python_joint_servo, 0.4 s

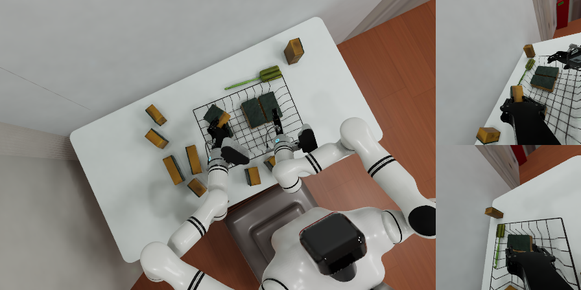R joints 69 110 -151 -88 31 105 190, 390 -142 121, 55 -36 -75, -81 2 -59, 61. L joints -56 -74 158 105 -5 -41 -49, 470 56 196, 69 -42 -59, -72 -45 -53, 24. Camera 329 139 1225, 7 -4 -100, -49 -87 0
right.servo_j([1.205, 1.917, -2.628, -1.530, 0.542, 1.841, 3.315])
right.gripper.move(0.061)
left.servo_j([-0.973, -1.299, 2.763, 1.829, -0.089, -0.711, -0.849])
left.gripper.move(0.024)

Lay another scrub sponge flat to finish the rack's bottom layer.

right.servo_j([1.191, 1.687, -2.500, -1.803, 0.746, 1.794, 3.056])
right.gripper.move(0.062)
left.servo_j([-0.909, -1.411, 2.818, 1.714, 0.183, -0.563, -0.744])
left.gripper.move(0.016)
